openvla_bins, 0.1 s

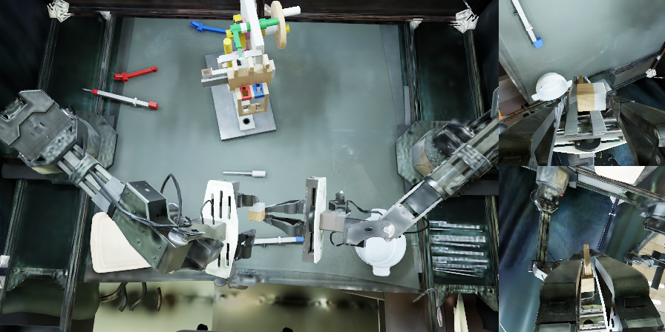R 30 89 719, -90 -8 43, -4 99 10, 5. L 7 90 679, 44 -10 89, 4 -99 -13, 49. Camera 972, -1 -27 -96

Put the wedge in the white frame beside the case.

128 128 128 128 128 128 0 128 128 128 128 128 128 195
